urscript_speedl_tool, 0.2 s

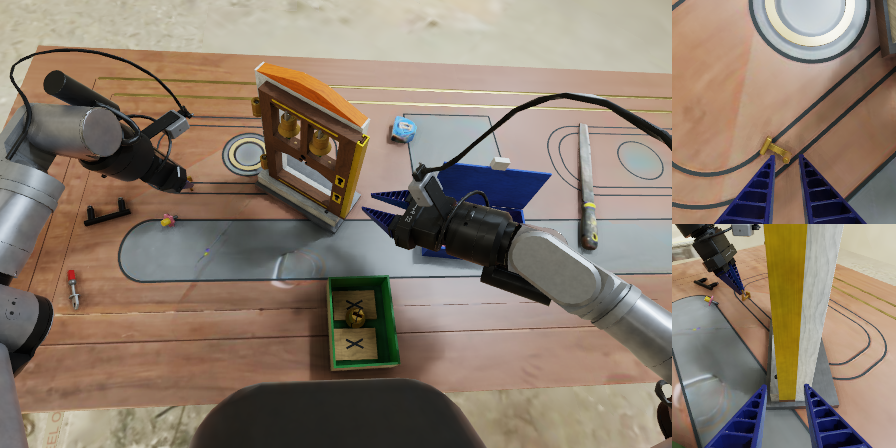R 117 579 325, -79 38 49, 53 0 85, 32. L -257 688 419, 31 89 32, 80 -6 -60, 22. Camera 723, 8 90 43, 100 -9 0

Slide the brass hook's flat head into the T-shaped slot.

speedl(in_tool([0.000, 0.000, 0.000, 0.00, 0.00, 0.00]), a=5) # right
rq_move(174) # right
speedl(in_tool([-0.001, -0.002, 0.001, -0.03, 0.02, -0.01]), a=5) # left
rq_move(255) # left
